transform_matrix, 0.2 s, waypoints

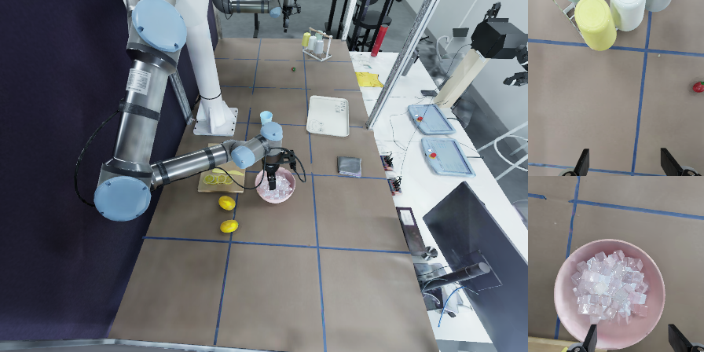R 372 -564 159, 0 -2 -100, 16 -99 1, 88. L 429 853 212, -9 1 -100, 9 -100 -2, 88. Camera 382 -1137 1019, -4 57 -82, 100 6 -1
right matrix: 0.988 0.156 -0.002 0.372 0.156 -0.988 -0.015 -0.564 -0.004 0.015 -1.000 0.159; gripper: 0.088
left matrix: 0.993 0.087 -0.085 0.429 0.089 -0.996 0.014 0.853 -0.084 -0.022 -0.996 0.212; gripper: 0.088

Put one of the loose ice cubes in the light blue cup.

right matrix: 0.987 0.158 -0.002 0.350 0.158 -0.987 -0.002 -0.536 -0.002 0.002 -1.000 0.162
